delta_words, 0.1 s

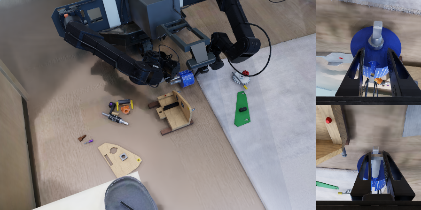R 47 1041 779, 17 98 5, -40 2 92, 17. L 196 1059 840, -35 93 -5, 39 10 -92, 30. Camera 1129, 0 86 52, 100 0 0

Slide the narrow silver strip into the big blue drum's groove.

R right 3 away 1 tipaway 0 close 14 L right 0 open 1
